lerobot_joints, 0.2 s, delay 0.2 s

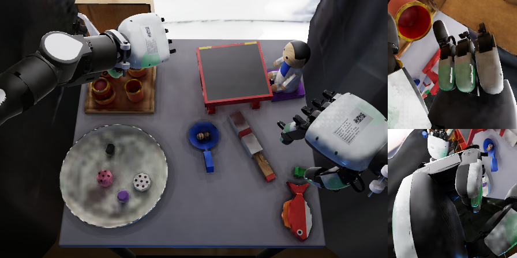R joints -58 -31 42 -5 54 -59, 364 -173 129, -20 69 -69, -76 -55 -33, 49, tips 36 107 75, 38 33 82, 11 74 12, 24 73 -4, 37 72 -19. L joints 21 -85 103 106 -27 1, 602 116 45, -7 -4 -100, 49 -87 0, 53, tips 49 -113 62, 49 -35 66, 29 -76 1, 46 -71 -7, 57 -73 -27. Camera 149 0 702, 41 0 -91, 0 -100 0
{"right_j1.pos": -58.1, "right_j2.pos": -31.4, "right_j3.pos": 41.9, "right_j4.pos": -4.7, "right_j5.pos": 53.9, "right_j6.pos": -59.0, "right_grip.pos": 53, "right_thumb_x.pos": 36.0, "right_thumb_y.pos": 107.1, "right_thumb_z.pos": 75.4, "right_index_x.pos": 38.2, "right_index_y.pos": 33.4, "right_index_z.pos": 82.4, "right_middle_x.pos": 10.9, "right_middle_y.pos": 74.3, "right_middle_z.pos": 11.8, "right_ring_x.pos": 24.2, "right_ring_y.pos": 73.4, "right_ring_z.pos": -3.5, "right_little_x.pos": 37.1, "right_little_y.pos": 72.2, "right_little_z.pos": -19.0, "left_j1.pos": 20.9, "left_j2.pos": -84.6, "left_j3.pos": 103.1, "left_j4.pos": 105.6, "left_j5.pos": -26.9, "left_j6.pos": 0.6, "left_grip.pos": 55, "left_thumb_x.pos": 49.1, "left_thumb_y.pos": -112.7, "left_thumb_z.pos": 61.6, "left_index_x.pos": 49.3, "left_index_y.pos": -35.2, "left_index_z.pos": 66.0, "left_middle_x.pos": 28.9, "left_middle_y.pos": -76.2, "left_middle_z.pos": 1.4, "left_ring_x.pos": 46.3, "left_ring_y.pos": -71.4, "left_ring_z.pos": -7.1, "left_little_x.pos": 57.1, "left_little_y.pos": -72.7, "left_little_z.pos": -27.4}

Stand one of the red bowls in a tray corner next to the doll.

{"right_j1.pos": -58.1, "right_j2.pos": -31.4, "right_j3.pos": 41.9, "right_j4.pos": -4.7, "right_j5.pos": 53.9, "right_j6.pos": -59.0, "right_grip.pos": 60, "right_thumb_x.pos": 36.1, "right_thumb_y.pos": 106.6, "right_thumb_z.pos": 75.3, "right_index_x.pos": 38.2, "right_index_y.pos": 34.0, "right_index_z.pos": 82.3, "right_middle_x.pos": 10.9, "right_middle_y.pos": 74.3, "right_middle_z.pos": 11.8, "right_ring_x.pos": 24.2, "right_ring_y.pos": 73.4, "right_ring_z.pos": -3.5, "right_little_x.pos": 37.2, "right_little_y.pos": 72.2, "right_little_z.pos": -18.9, "left_j1.pos": 22.4, "left_j2.pos": -85.8, "left_j3.pos": 105.0, "left_j4.pos": 102.6, "left_j5.pos": -27.3, "left_j6.pos": 3.3, "left_grip.pos": 35, "left_thumb_x.pos": 49.2, "left_thumb_y.pos": -111.2, "left_thumb_z.pos": 61.4, "left_index_x.pos": 49.3, "left_index_y.pos": -36.3, "left_index_z.pos": 65.8, "left_middle_x.pos": 28.9, "left_middle_y.pos": -76.2, "left_middle_z.pos": 1.4, "left_ring_x.pos": 46.3, "left_ring_y.pos": -71.4, "left_ring_z.pos": -7.1, "left_little_x.pos": 57.0, "left_little_y.pos": -72.7, "left_little_z.pos": -27.5}
